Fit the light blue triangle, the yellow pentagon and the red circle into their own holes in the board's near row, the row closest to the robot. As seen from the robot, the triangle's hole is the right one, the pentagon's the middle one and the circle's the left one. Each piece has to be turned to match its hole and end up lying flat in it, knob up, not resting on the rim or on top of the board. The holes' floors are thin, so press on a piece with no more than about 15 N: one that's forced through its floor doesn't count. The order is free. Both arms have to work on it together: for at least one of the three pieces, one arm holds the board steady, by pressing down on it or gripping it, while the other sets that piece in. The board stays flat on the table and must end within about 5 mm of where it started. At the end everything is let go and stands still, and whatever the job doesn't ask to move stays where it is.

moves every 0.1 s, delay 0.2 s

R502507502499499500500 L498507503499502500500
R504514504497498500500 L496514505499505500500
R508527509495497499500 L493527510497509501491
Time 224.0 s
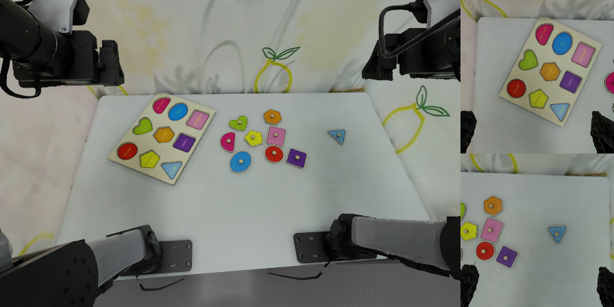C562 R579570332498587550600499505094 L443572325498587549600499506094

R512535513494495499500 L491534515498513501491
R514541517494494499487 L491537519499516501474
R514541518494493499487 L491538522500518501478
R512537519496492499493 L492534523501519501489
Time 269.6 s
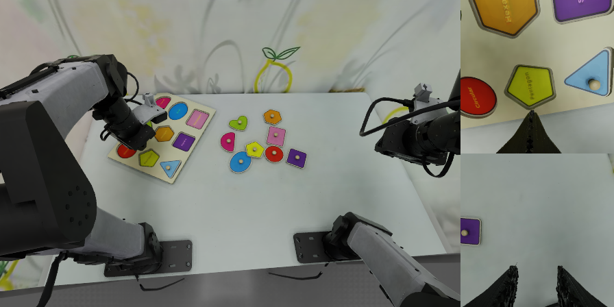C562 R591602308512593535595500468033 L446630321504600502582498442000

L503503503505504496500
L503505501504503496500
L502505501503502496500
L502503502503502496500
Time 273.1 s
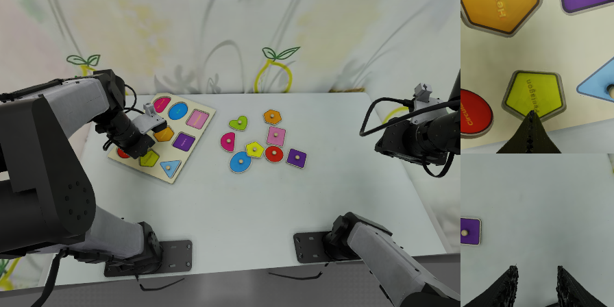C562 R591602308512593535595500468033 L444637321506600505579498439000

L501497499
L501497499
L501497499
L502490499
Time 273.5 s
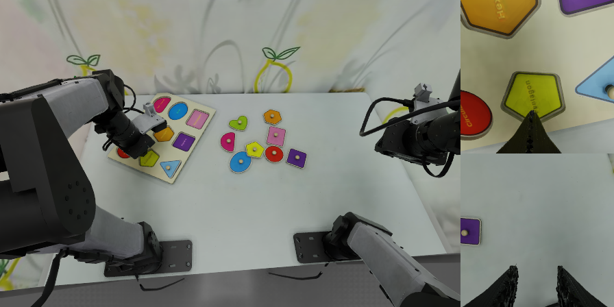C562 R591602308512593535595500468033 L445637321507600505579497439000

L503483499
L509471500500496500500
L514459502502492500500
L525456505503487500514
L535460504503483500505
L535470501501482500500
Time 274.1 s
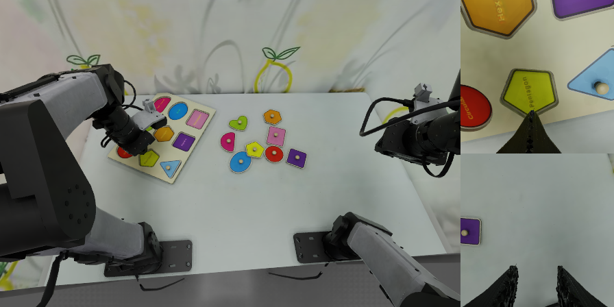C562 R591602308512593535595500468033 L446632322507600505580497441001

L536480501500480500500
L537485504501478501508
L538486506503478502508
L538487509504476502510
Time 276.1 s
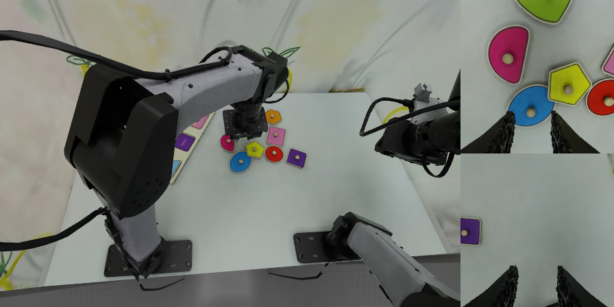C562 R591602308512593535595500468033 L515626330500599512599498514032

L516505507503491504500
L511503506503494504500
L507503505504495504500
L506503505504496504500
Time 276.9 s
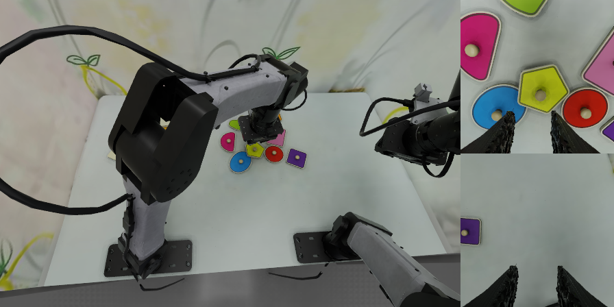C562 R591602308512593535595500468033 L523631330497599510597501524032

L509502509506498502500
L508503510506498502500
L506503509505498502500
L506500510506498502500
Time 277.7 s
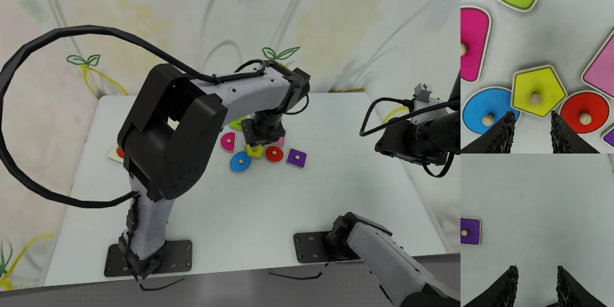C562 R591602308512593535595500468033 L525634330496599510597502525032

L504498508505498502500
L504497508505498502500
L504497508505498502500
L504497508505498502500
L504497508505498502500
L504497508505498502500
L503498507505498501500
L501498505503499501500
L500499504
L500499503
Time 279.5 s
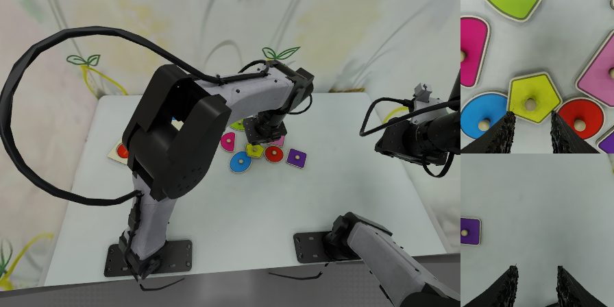C562 R591602308512593535595500468033 L526634332493599514596503526032

L499511498
L499510499
L498512498499500502500
L497513496498500502500
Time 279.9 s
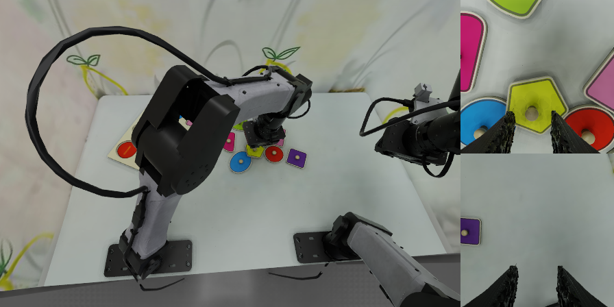C562 R591602308512593535595500468033 L525638332491599512596505527032

L496515495498500503500
L496514495
L496512495
L495511493
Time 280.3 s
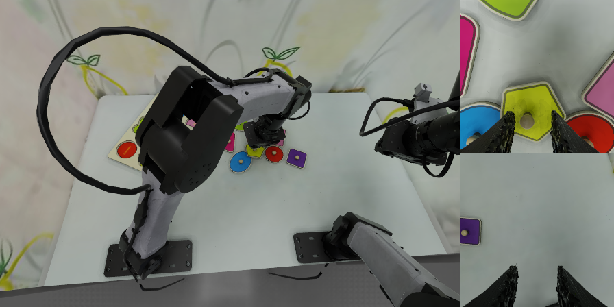C562 R591602308512593535595500468033 L526640332491599513596506527032

L494510493498501502500
L494510492498501502500
L494509493498500502500
L494507493498500502500
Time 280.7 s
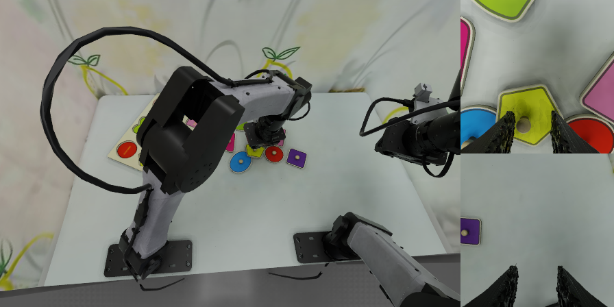C562 R591602308512593535595500468033 L526641333491599513596505527032

L494507493498500502500
L494507493498501502500
L494506493498501502500
L494507493497501502500
L494506493497501502500
L494506493497501502500
L494506493498501502500
L494506493497501502500
L494506493497501502500
L494507493497501502500
L494506493497501502500
L494506493498501502500
L494506493497501502500
L494506493497501502500
L494506493497501502500
L494507493497501502500
L494506493497501502500
L494506493498500502500
L494506493498500502500
L494506493498501502500
L495505494
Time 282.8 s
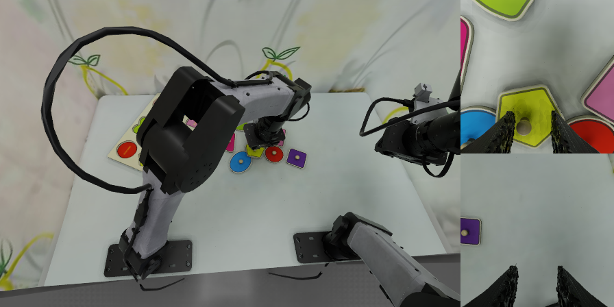C562 R591602308512593535595500468033 L526642333491599513596505527032

L496504495
L496504495
L496503495
L496504495
L496504495
L496504495
L496503496
L497503496
L497502496
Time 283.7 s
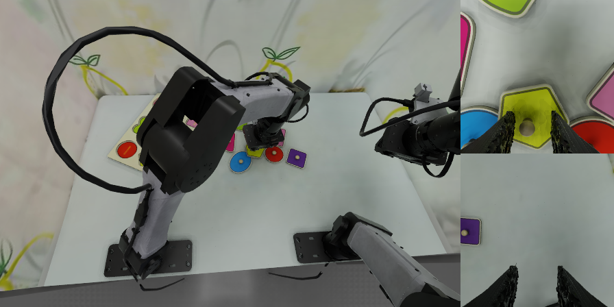C562 R591602308512593535595500468033 L526642332490599512596506527032

L498501497
L498501497
L498501497
L498501497
L498501497
L498501497
L498501497
L498501497
L499501498
L499500498
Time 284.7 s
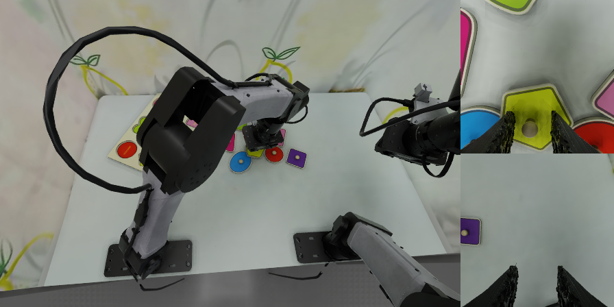C562 R591602308512593535595500468033 L525643331490599512596507527032

L499500498
L499500498
L499500498499500501468
L499500498499500501468
L501500498499500500488
L500500498499500500492
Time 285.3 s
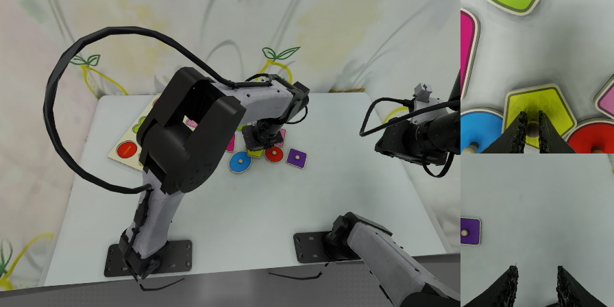C562 R591602308512593535595500468033 L525643331489599512596507527011

L500500498499500500492
L500500498499500500492
L500495499
L500489499
L499480499
L500471499
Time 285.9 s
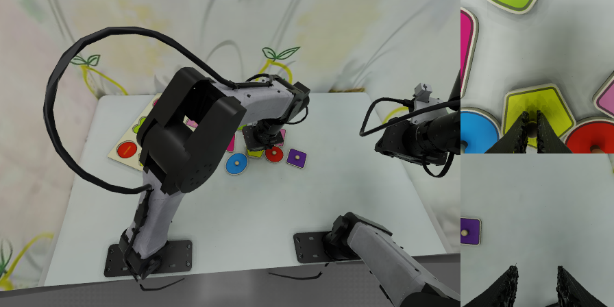C562 R591602308512593535595500468033 L525643331489599512596508526009

L500463501
L499458501
L496459500
L493459499
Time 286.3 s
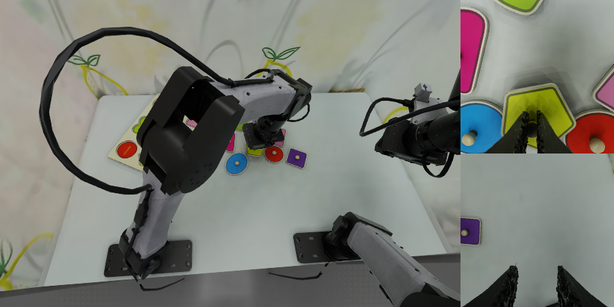C562 R591602308512593535595500468033 L524640331487599511596510526009

L493461500501500497492
L493463501502500496492
L496469502502500496492
L498474502502500496492
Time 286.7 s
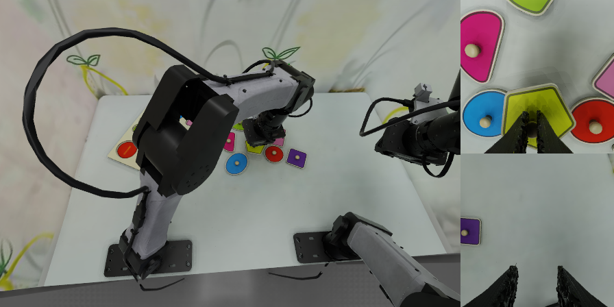C562 R591602308512593535595500468033 L523634330486599510596511526009

L499477503502500496492
L499478504502500496492
L500478504502500496492
L500478504502500496492
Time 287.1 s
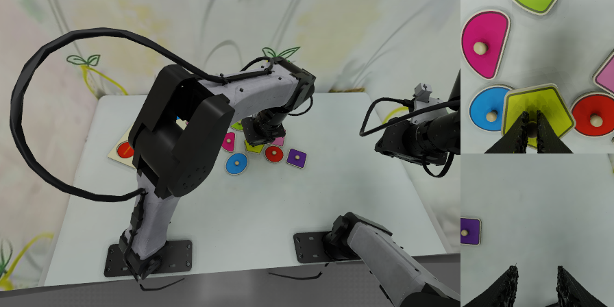C562 R591602308512593535595500468033 L523633329486599510596511526009

L500478504502500496492
L500478504502500496492
L500478504502500496492
L500478504502500496492
L500478505502500496492
L501478505502500496492
L501480504502500496492
L499484503502500496492
L499485502501500497492
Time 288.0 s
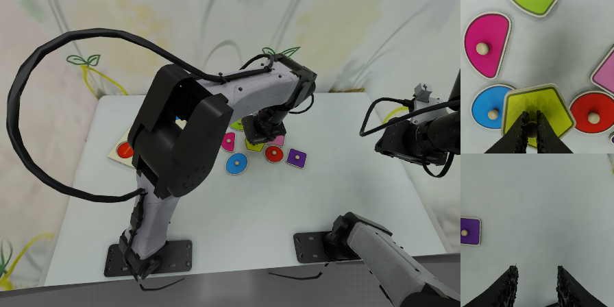C562 R591602308512593535595500468033 L523631330486599510596511526009

L499486502501500497492
L499487502501500497492
L499487503501500497492
L499487503501500497492
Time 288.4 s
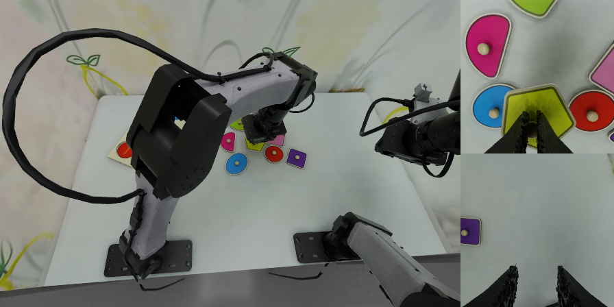C562 R591602308512593535595500468033 L523630330486599510596511525009

L499487502501499497492
L499487503501499497492
L499487503501499497492
L499487503501499497492
L499487503501499497492
L499487503501499497492
L500488502501500497492
L501491501
L501495500
hold
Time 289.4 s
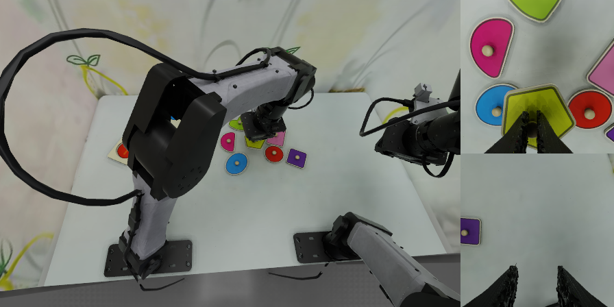C562 R591602308512593535595500468033 L522628330488599511596509526009

hold
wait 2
L493500500501503499492
L485499499501507500492
L472498497501513500492
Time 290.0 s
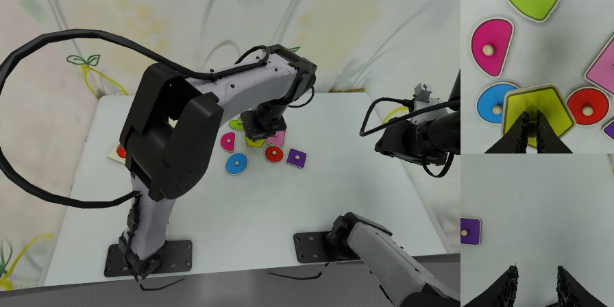C562 R591602308512593535595500468033 L522627330489599511596508525009

L463499497501518499492
L459501498501522499492
L460502499502524499492
L472503501502522499492
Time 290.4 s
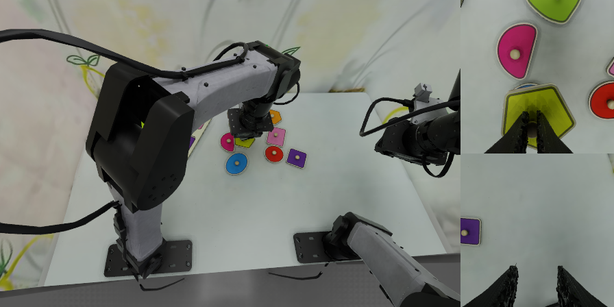C562 R591602308512593535595500468033 L512624329490599511598508515009

L472504500502523499492
L470505500501525499492
L472506500501522499492
L470505500502523499492
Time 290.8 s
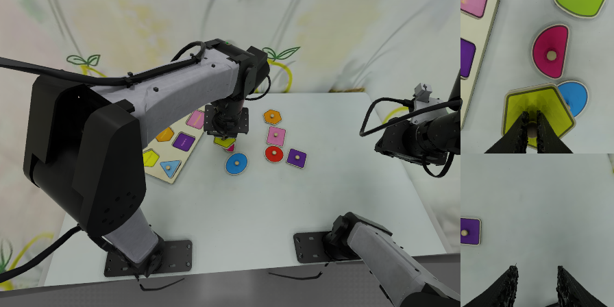C562 R591602308512593535595500468033 L499622328493599513600507496009

L470505500502525498492
L473507499501522498492
L471507500501523498492
L471508500502525498492
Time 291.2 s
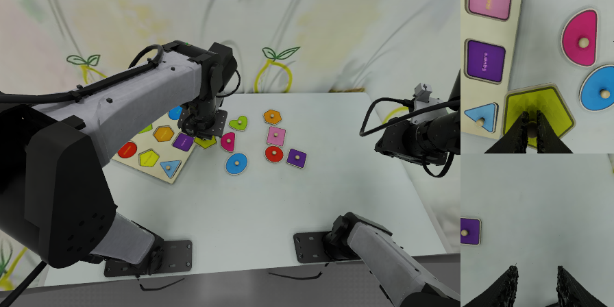C562 R591602308512593535595500468033 L486621327497599514597507478009

L474510499501523499492
L472510499502524499492
L471511500502526498492
L474512499501524498492
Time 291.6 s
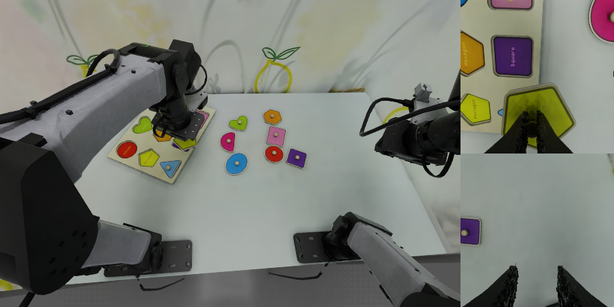C562 R591602308512593535595500468033 L475620326500599515592506461009

L472511500502525498492
L472511499502527498492
L476511499502524497492
L472513499502525497492
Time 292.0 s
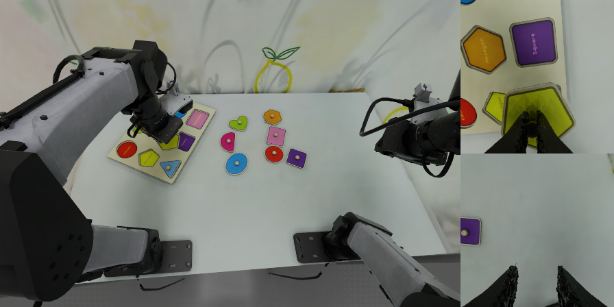C562 R591602308512593535595500468033 L463621325504599514583505445009

L472516499502527497492
L477517498501524497492
L483525499500519498492
L490531500499514497492
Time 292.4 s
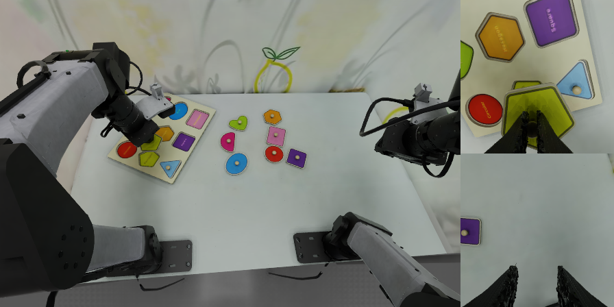C562 R591602308512593535595500468033 L451621324507599515572505430009

L492535500499510497492
L495530502499506497492
L499527504500504497492
L503526505500503497492
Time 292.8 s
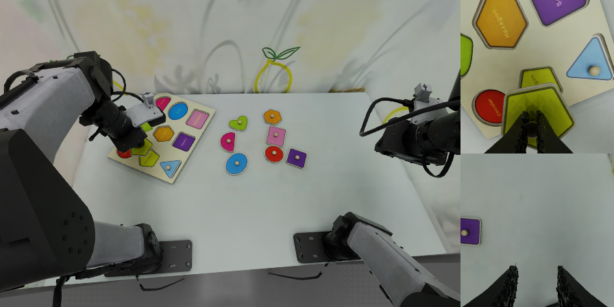C562 R591602308512593535595500468033 L445626322509599514563505423009

L504528503499502496492
L503528501498501496492
L503526502499501496492
L504525502499501497492
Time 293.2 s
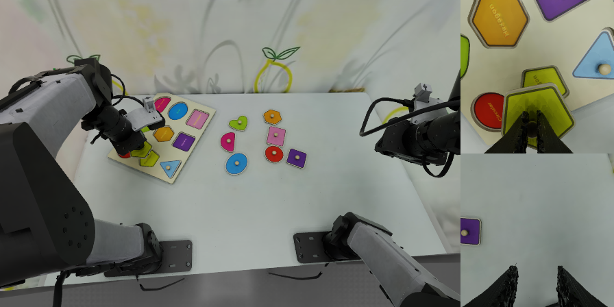C562 R591602308512593535595500468033 L444629323509599515561506421009

L505525501499501497492
L505525501498501496492
L505523501498501496492
L505520501498501496492
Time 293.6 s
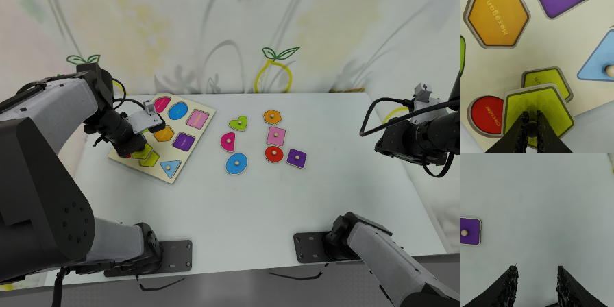C562 R591602308512593535595500468033 L443632323509598515561507421009

L506518500499500497492
L506517499498500497492
L506517498498500496492
L506516499498500496492
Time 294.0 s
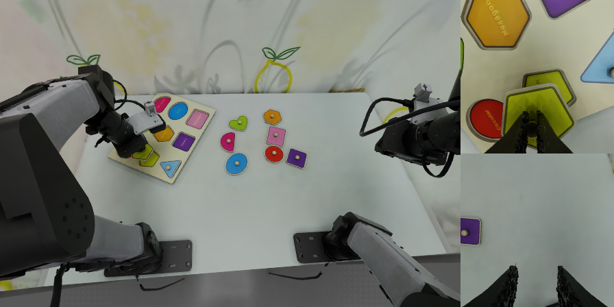C562 R591602308512593535595500468033 L443633324509598515561507421009

L506516499498500497492
L506516499498500497492
L506516499498500497492
L506516499498500496492
L506516499498500496492
L505513499498500497492
L505511500499500497492
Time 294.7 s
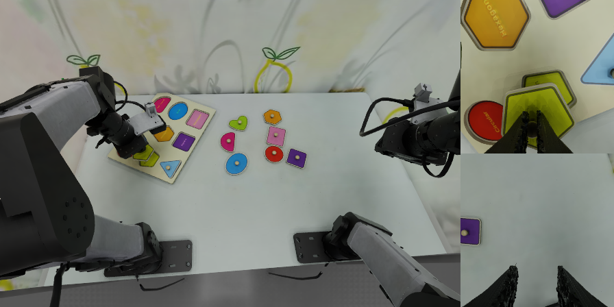C562 R591602308512593535595500468033 L443634323510598515561506421009

L504510499
L505510499499500497492
L505510499498500497492
L504510499498500497492
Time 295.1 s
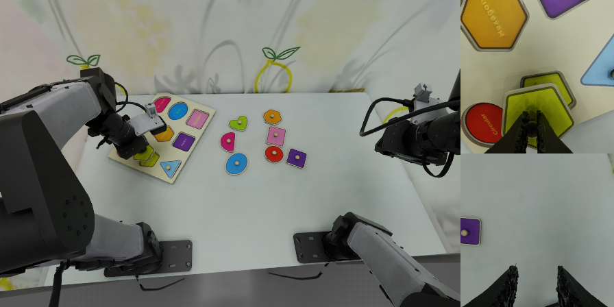C562 R591602308512593535595500468033 L444635323510598515561506421009

L504510499498500497492
L504510499
L504510500
L504510500
L504510500
L504510500
L504510500
L504508499
L503505499
L502502500
hold
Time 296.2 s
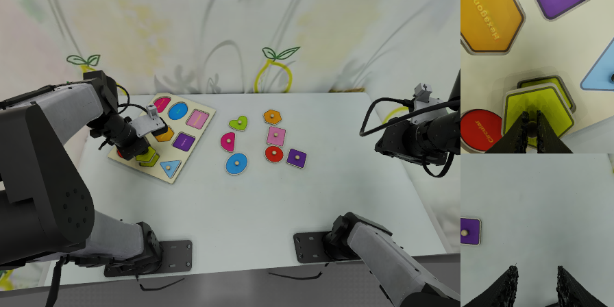C562 R591602308512593535595500468033 L444637323512598514561504421009

hold
hold
hold
L501504498501501500492
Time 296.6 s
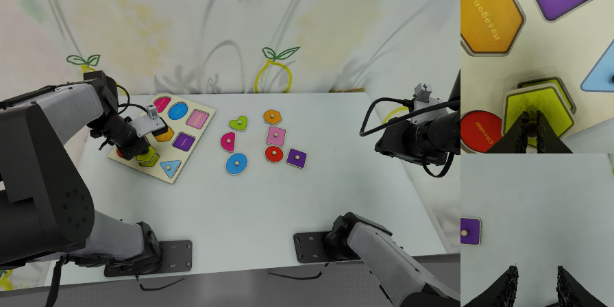C562 R591602308512593535595500468033 L444637324512598514561504421009

L501507498502501500492
L501506499
L499503502503502500492
L499502504503502500492
L499503503503501500492
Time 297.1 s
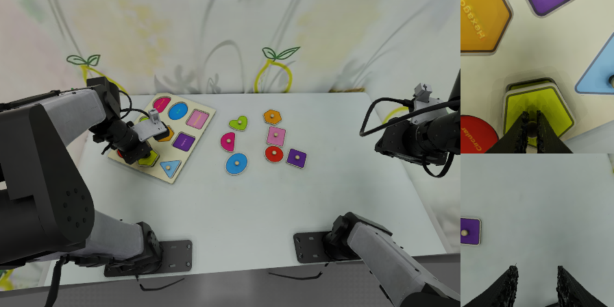C562 R591602308512593535595500468033 L445640322513598513561503420009

L499503501
L498503501
L498501502
L498500502
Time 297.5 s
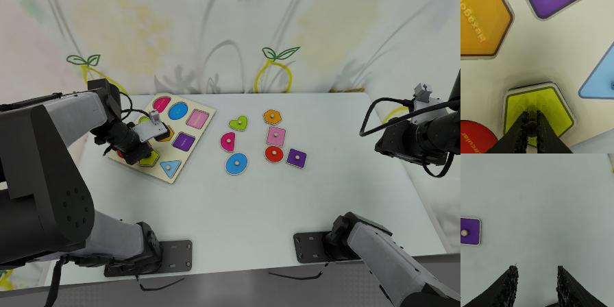C562 R591602308512593535595500468033 L445641322513598515560504420009

hold
hold
hold
hold
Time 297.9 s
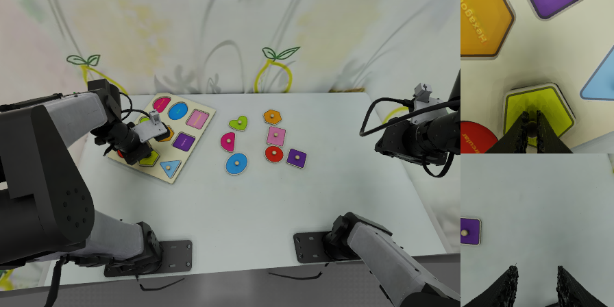C562 R591602308512593535595500468033 L445641323513598516560505420009

hold
hold
hold
hold
L500500499
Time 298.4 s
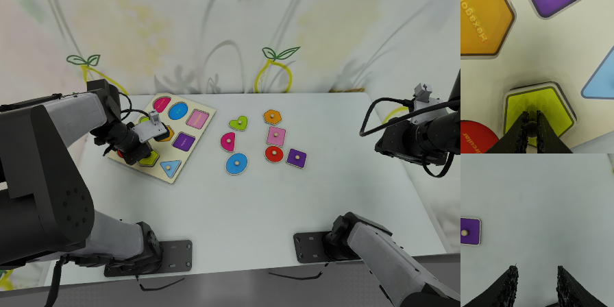C562 R591602308512593535595500468033 L445641323513598516560505420009

L500501499500501500492
L500501499
L500500499
hold
hold
